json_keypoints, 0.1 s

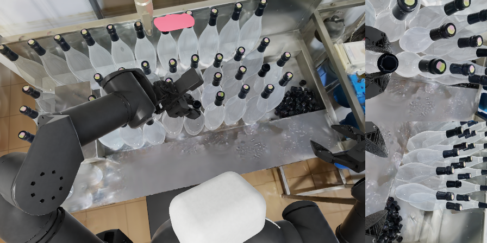R 266 -441 198, 74 32 -59, 40 -92 0, 92. L 431 -51 174, 8 -57 -82, -97 -22 6, 31. Camera 157 47 944, 29 -5 -96, -16 -99 0
{"right": {"points": [178.0, -479.5, 269.7, 244.1, -389.1, 198.7, 288.9, -492.2, 198.2]}, "left": {"points": [421.4, 18.3, 272.1, 406.2, -56.2, 175.8, 455.7, -44.8, 172.6]}}

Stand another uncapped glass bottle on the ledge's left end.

{"left": {"points": [416.8, 17.9, 273.9, 418.2, -53.0, 176.6, 437.7, -48.5, 175.7]}}
